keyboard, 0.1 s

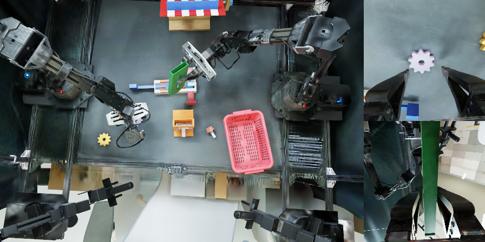R -15 828 297, -78 3 -63, 63 -1 -78, 17. L -199 1013 195, -1 100 -3, -95 -2 -31, 59. Camera 1048, 0 98 18, 100 0 0

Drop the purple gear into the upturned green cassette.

R> x15 L> d1 f4 s1
